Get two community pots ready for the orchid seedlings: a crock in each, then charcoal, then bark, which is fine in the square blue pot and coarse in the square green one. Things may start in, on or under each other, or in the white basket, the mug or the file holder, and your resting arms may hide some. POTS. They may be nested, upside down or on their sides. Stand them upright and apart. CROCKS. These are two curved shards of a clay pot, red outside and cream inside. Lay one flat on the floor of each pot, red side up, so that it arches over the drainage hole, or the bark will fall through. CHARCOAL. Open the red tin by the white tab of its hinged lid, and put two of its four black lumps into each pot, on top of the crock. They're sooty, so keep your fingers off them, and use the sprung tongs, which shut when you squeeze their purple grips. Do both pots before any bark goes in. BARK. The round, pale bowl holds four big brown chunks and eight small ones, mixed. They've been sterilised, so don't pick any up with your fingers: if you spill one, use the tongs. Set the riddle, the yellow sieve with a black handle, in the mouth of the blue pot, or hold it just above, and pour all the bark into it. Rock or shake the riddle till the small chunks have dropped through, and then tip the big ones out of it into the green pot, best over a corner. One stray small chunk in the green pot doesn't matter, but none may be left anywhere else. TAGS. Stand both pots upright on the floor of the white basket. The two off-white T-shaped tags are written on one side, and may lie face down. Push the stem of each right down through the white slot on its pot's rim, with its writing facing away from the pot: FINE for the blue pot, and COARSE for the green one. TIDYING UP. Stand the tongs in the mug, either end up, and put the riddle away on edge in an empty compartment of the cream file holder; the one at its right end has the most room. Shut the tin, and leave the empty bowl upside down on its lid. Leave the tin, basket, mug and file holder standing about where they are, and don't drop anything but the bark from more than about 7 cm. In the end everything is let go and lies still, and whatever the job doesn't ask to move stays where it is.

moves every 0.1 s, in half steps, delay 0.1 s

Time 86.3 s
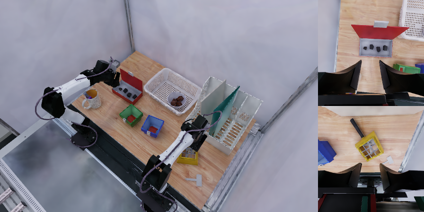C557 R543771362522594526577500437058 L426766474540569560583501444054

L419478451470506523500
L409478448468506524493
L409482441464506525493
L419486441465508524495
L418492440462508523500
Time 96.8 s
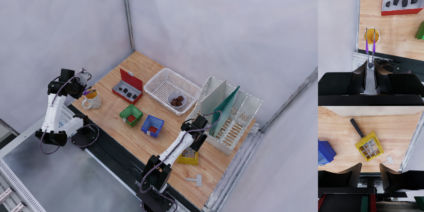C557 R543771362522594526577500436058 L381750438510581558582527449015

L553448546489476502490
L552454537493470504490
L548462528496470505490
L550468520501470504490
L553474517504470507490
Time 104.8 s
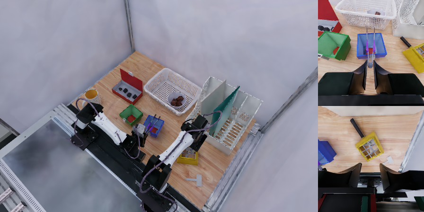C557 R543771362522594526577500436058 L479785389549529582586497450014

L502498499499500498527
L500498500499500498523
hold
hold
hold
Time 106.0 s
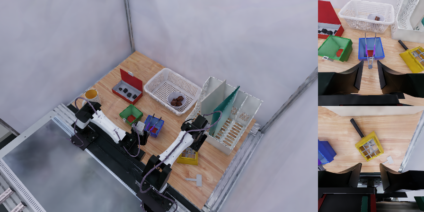C557 R543771362522594526577500436058 L479777389549529583587496450040

L494460492514530524500
L499480491517534529500
L509488489519538531500
L519488485516540530500
L523488484515542533500
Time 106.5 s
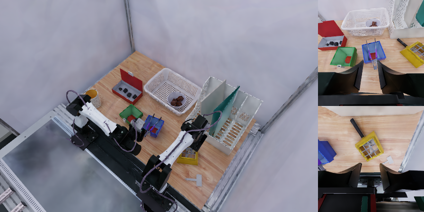C557 R543771362522594526577500436058 L476769391557528578578512439040

L526488485514544534500
L529490485514548534500
L529494490515550536500
L529494490515550536500
L531492486514552534500
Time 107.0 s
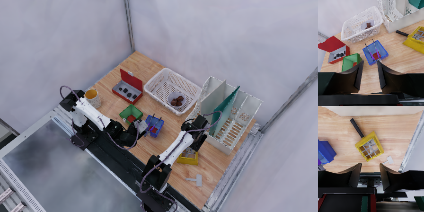C557 R543771362522594526577500436058 L477766392567531568558535426040

L531494486514552534500
L527498486512554535500
L528498488512554535500
L525498488512554535500
L527500486514556534500
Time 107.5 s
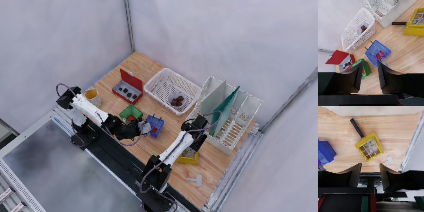C557 R543771362522594526577500436058 L479764394573540555530553421040

L526500485514556534500
L524500486514556534506
L522500485514556534506
L523496484512556535506
L525490483511556534500
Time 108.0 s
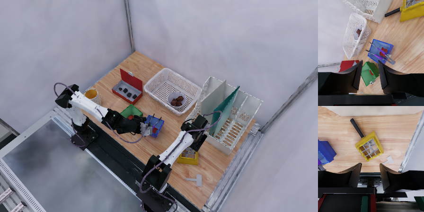C557 R543771362522594526577500436058 L481765397575551542497566425046

L526484482510556532500
L529480483509556530500
L526484482510556532500
L526486482510556532500
L526492482511556534506
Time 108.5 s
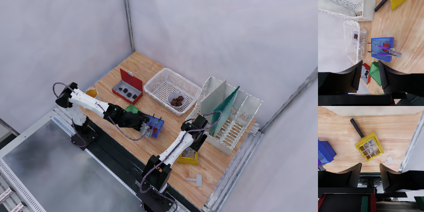C557 R543771362522594526577500436058 L482764399572563530466569437047

L525500483512556535506
L525510483513556537506
L522514483511556538500
L522514483511556538500
L520512484511556538500
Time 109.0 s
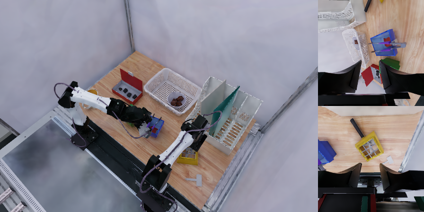C557 R543771362522594526577500436058 L484762401564574521438566457054

L520512484510554537505
L519514485510554539505
L517516486510554539505
L517516486510554539500
L513520487510552539500
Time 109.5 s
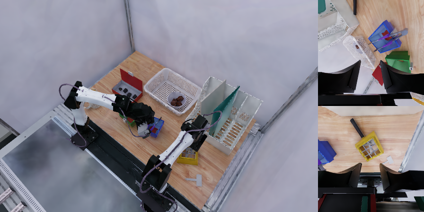C557 R543771362522594526577500436058 L486762403552584516418554483060

L511520488508552540500
L510522486508552540500
L508522487508552540500
L507524488508550540500
L504526488506550542500
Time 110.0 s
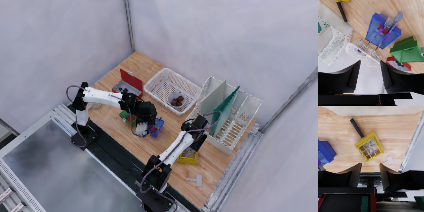C557 R543771362522594526577500436058 L488762405537591516407536511060

L502530489508550543500
L500532490508548543500
L499536488508548543500
L498538489508548543500
L496542491504536534500
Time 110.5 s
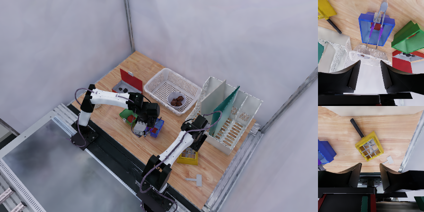C557 R543771362522594526577500436058 L489765406522596519408514538060

L496544491501526526500
L496542491497516517500
L498544489495510513500
L498550489495506513500
L499548488493506512500
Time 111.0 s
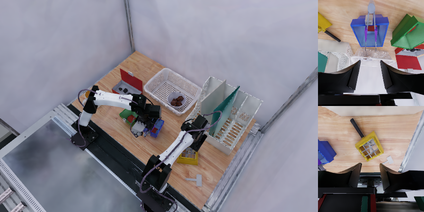C557 R543771362522594526577500436058 L488768406515597521413503549060

L504546488494506509500
L504546488494504509500
L504540488493504507500
L505532487492504506500
L505530487492504506500
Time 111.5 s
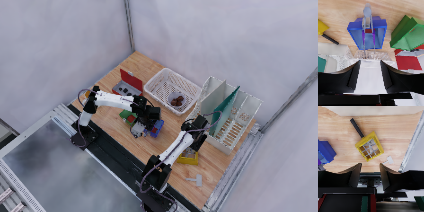C557 R543771362522594526577500436058 L488772406513597522413501550060

L505528487492504506500
L505526487492502506500
L504526488492502506500
L501526487493502507500
L502522489492502506500
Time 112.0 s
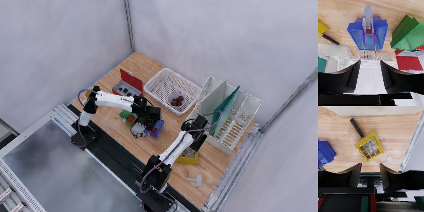C557 R543771362522594526577500436058 L488773406513597521414500551060

L500516490493502504500
L501506494
hold
hold
hold
